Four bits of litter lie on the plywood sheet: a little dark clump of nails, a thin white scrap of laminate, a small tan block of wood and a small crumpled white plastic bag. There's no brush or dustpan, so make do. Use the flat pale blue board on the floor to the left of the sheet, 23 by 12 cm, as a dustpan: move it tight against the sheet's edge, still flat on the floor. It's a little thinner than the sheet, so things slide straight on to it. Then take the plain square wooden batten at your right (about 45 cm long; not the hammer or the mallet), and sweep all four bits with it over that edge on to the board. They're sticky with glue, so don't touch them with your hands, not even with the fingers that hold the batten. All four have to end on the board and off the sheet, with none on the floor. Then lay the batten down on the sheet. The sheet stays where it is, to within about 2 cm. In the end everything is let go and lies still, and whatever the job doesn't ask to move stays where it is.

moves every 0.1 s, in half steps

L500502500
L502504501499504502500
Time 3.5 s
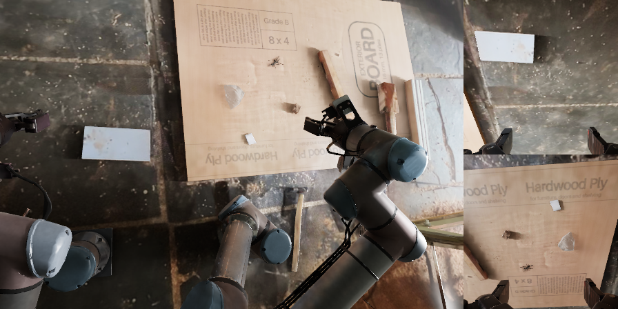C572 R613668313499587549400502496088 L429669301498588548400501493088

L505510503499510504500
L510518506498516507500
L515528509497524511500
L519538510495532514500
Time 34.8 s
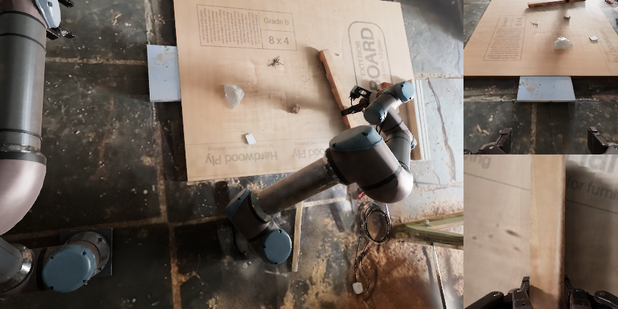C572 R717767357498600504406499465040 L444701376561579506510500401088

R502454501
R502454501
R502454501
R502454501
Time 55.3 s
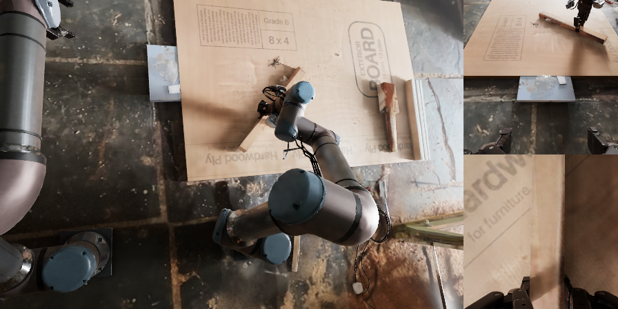C572 R613768339499600498418500557040 L444701376561579506510500401088

R506500507498452500490
R502500508500454500490
R500500510500454500490
R497500511500456500490
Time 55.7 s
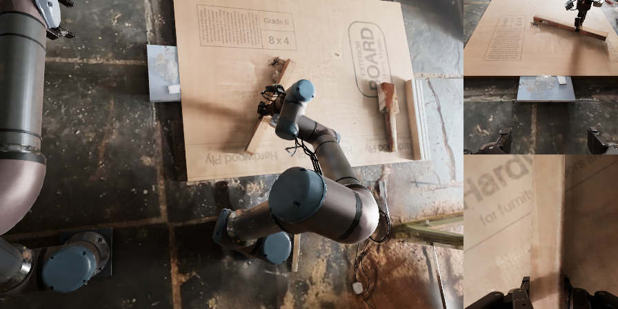C572 R614768340499600497408500540040 L444701376561579506510500401088

R493500512498456500490
R490500511498458500490
R486500512498460500490
R482500511498462500490
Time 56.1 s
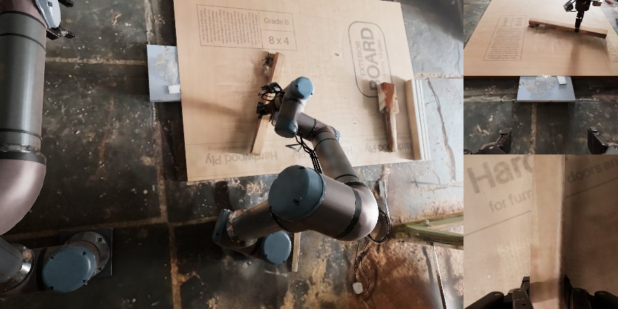C572 R613768342499600497403500523040 L444701376561579506510500401088

R480500509500462500490
R478500510500464500490
R473500509500466500490
R471500509500466500490
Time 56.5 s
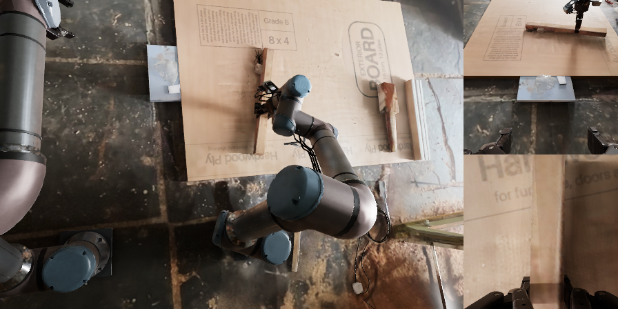C572 R610768343500600496400500509040 L444701376561579506510500401088

R469500508498468500490
R467500506498470500490
R464500505498472500490
R462500503498472500490
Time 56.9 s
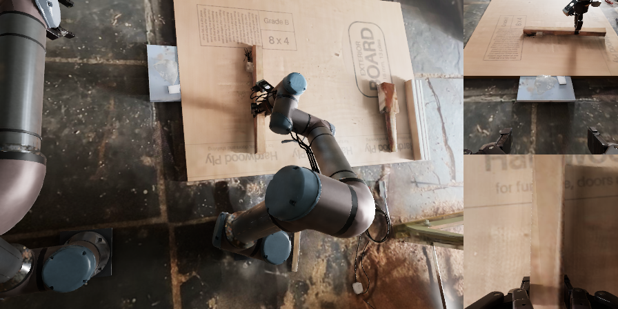C572 R607768344500600496400500496040 L444701376561579506510500401088

R457500502500474498490
R455500501500476498490
R454500499500478498490
R452500499500480500490
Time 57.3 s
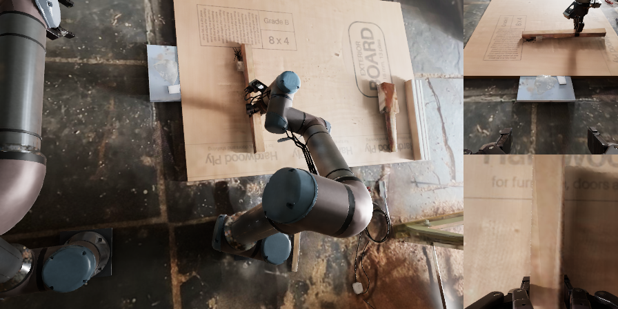C572 R601768344501600496401500486040 L444701376561579506510500401088

R452500497500482500490
R452500495498484500490
R451500494498484500490
R451500494498486500490
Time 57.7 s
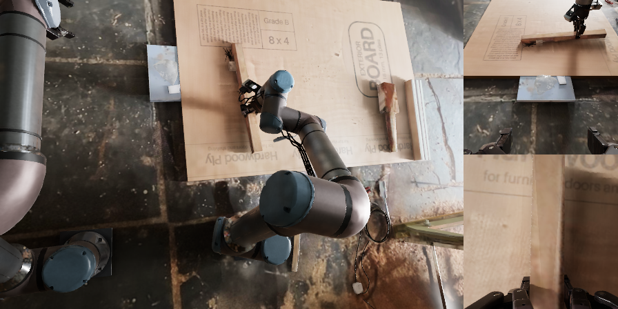C572 R596768344501600496402500479040 L444701376561579506510500401088

R451500492498488500490
R450500490500490500490
R450500490500490500490
R452500489500492500490
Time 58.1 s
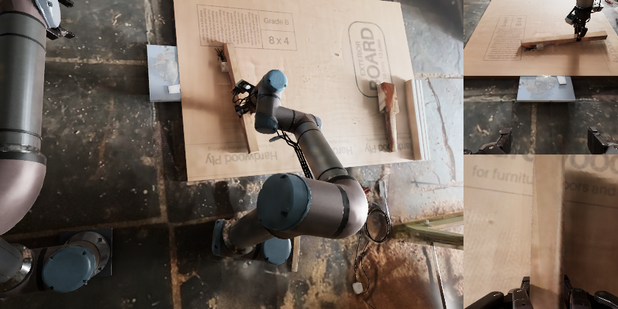C572 R590768343501600495403500475040 L444701376561579506510500401088

R453500487500492500490
R453498487500494500490
R453498487
R453498487500494500490
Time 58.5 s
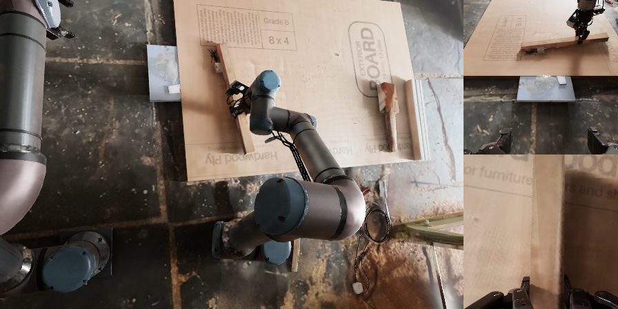C572 R585768342501600495404500472040 L444701376561579506510500401088

R452498487
R451498485
R451498485
R451498485
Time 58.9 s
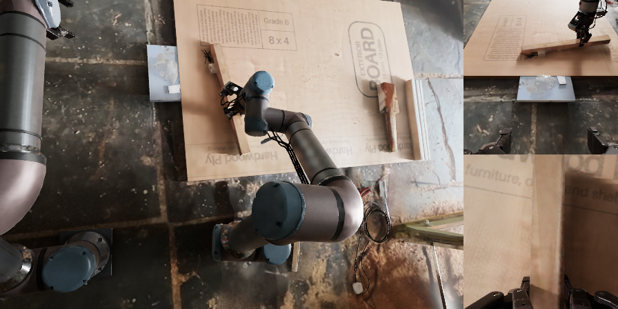C572 R579768341501600495404500471040 L444701376561579506510500401088

R451500485
R451500485498500499490
R451500485
R453498485
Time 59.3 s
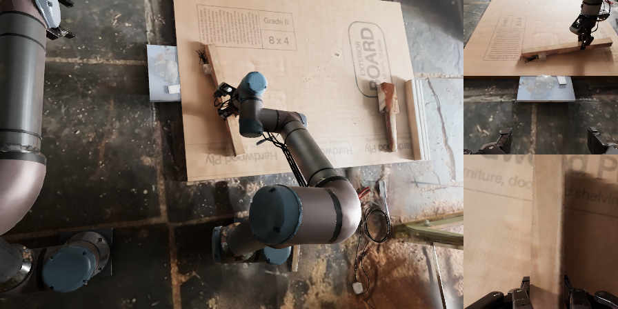C572 R573768339501600495404500471040 L444701376561579506510500401088

R453498485
R453500485
R453500485
R453500485
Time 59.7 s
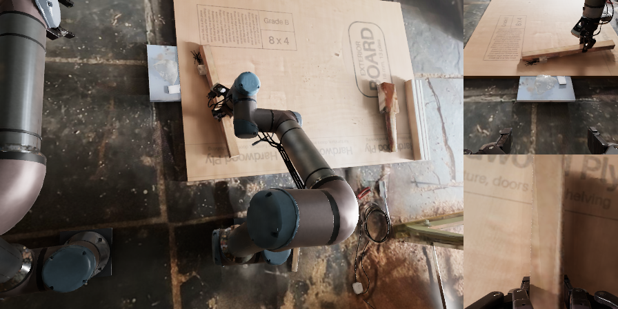C572 R568768337502600494404500471040 L444701376561579506510500401088

R453500485500502500490
R453500485
R453500485498504500490
R453500485
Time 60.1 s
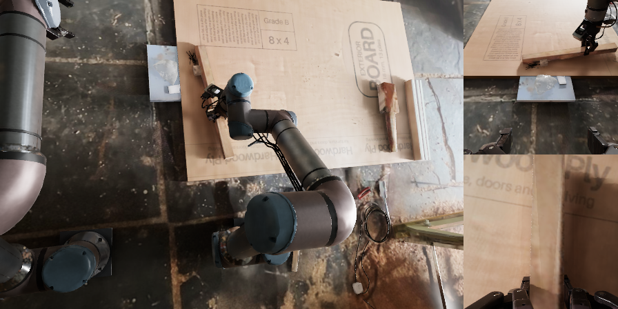C572 R562768336502600494404500472040 L444701376561579506510500401088

R453500485
R451500485498504500490
R451500485500504500490
R451500485500506500490
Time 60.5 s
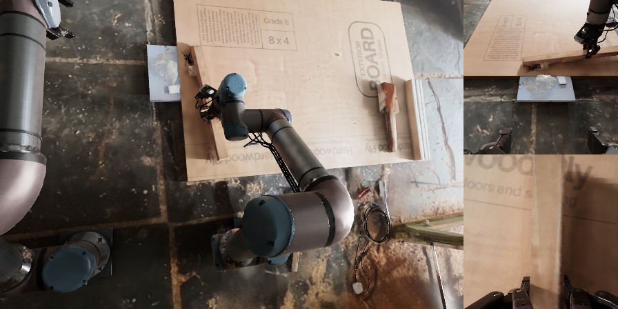C572 R557768334502600494404500473040 L444701376561579506510500401087

R451500485
R453500487500506500490
R452500487
R452500487498506500490
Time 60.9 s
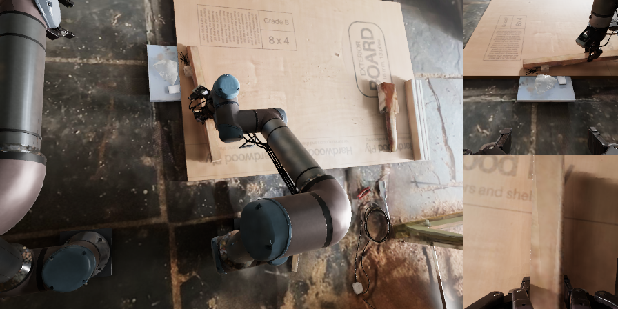C572 R551768333501600494403500476040 L444701376561579506510500401087

R452500487498506499490
R453500487498506499490
R452500487498506499490
R452502487500506500490
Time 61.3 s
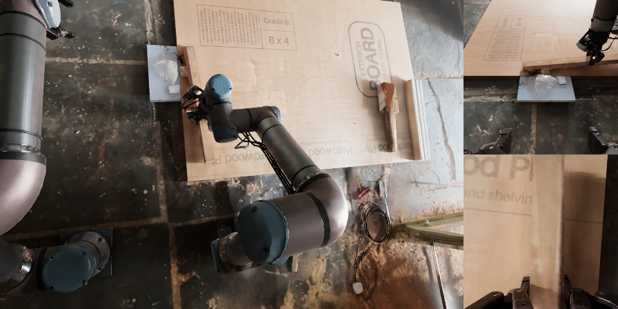C572 R546768332502600493402500478040 L444701376561579506510500401087

R452502487500508500490
R450500488500508500490
R450500490500508500490
R452500491498508500490
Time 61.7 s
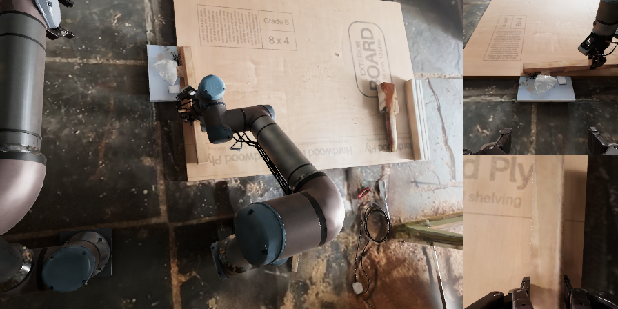C572 R540768330501600493402500482040 L444701376561579506510500401087

R465500492
R467500492
R469500493500504500490
R469500493500504500490
